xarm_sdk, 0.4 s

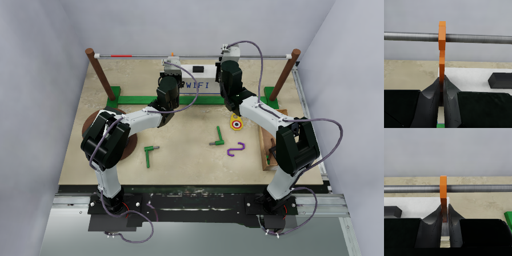R 501 -119 244, 99 0 -16, 0 -100 0, 6. L 495 83 233, 100 0 4, 0 -100 0, 6. Camera -171 11 957, 48 -1 -88, 0 -100 1
right.set_servo_cartesian([501.5, -119.0, 244.1, -179.6, -80.8, -0.4])
right.set_gripper_position(59)
left.set_servo_cartesian([494.6, 83.0, 232.8, -4.9, -87.6, -174.8])
left.set_gripper_position(59)

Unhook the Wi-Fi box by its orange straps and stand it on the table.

right.set_servo_cartesian([498.3, -120.3, 267.5, -179.7, -79.8, -0.2])
right.set_gripper_position(0)
left.set_servo_cartesian([491.0, 83.5, 256.9, -8.0, -88.6, -171.7])
left.set_gripper_position(0)
